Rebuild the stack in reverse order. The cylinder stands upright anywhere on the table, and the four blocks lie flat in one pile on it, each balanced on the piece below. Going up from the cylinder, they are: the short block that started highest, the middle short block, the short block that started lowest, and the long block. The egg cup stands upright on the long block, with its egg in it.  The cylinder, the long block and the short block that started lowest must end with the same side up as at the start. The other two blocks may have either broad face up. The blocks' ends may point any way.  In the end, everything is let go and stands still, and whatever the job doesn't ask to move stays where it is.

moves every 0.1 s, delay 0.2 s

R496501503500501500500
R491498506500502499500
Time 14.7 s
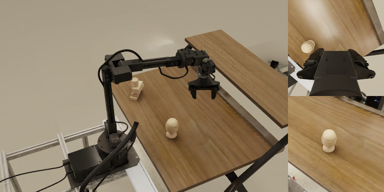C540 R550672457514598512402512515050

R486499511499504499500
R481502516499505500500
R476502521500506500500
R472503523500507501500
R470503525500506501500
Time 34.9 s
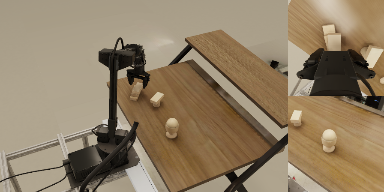C540 R493703513499600499407499537049

R501498504
R500498504
R500498503
R501497503
R501498502
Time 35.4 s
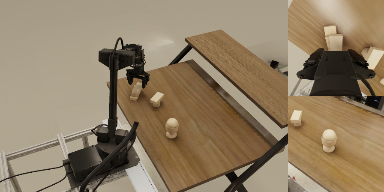C540 R493703513499600499407499537049

hold
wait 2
R501507498500500499500
R502515495498499498500
R501517494
R500516495
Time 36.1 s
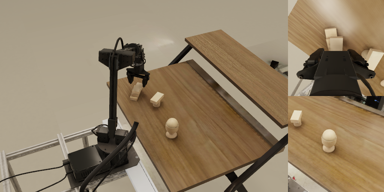C540 R494703515500600502407499537049

R500512495
R501508496
R500505496499500500471
R501504496499500500471
R500503496499500500483
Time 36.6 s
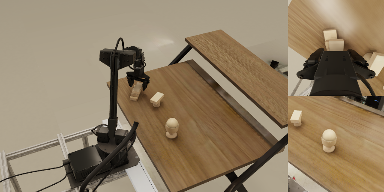C540 R494707515500600501407499537037

R501503496499500500491
R501503496498500500491
R500502497499500500492
R503493498500501499490
R505483500501502499490
R508482494500503500490
R513483488500504500490
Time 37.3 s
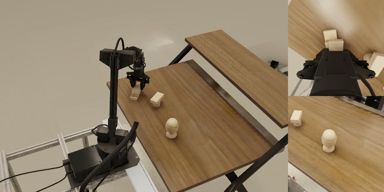C540 R494707514500600500407500537029

R522484483501507499490
R528486478501508500490
R520490486501505500490
R517491488501505499490
R517492486500505499490
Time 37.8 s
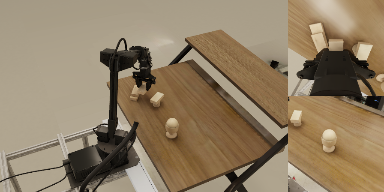C540 R502702507500600500411500545029

R518491486501504500490
R517492487501504500490
R513493490501504499490
R510495493
R509496495501502500490
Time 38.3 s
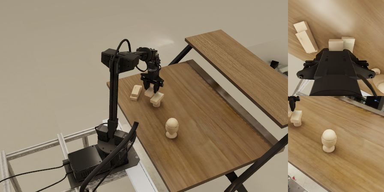C540 R508701501500600500414500551029

R510497495
R509497495502502499490
R508498495502503499490
R508497497502502499490
R507496498
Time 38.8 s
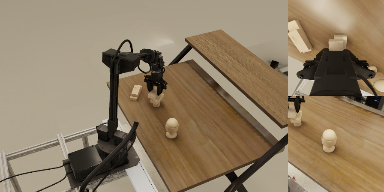C540 R511701498500600499415500553029

R504496499
R503496501
R502496501
R502496501
R502496501
R501498501
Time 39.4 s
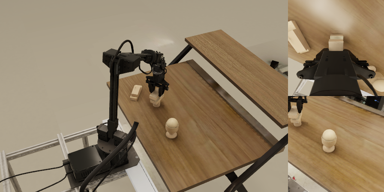C540 R513701497500600500416500554029

hold
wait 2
R500504502
R499510503499499500490
R498511501
R497510500
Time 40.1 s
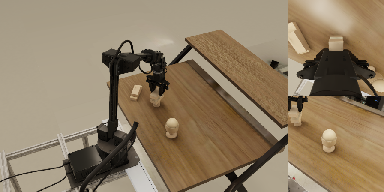C540 R513701498501600502416500554029

R497510499
R497508498497500502490
R497506498497500502514
R498505498498500501514
R498504500499499500509
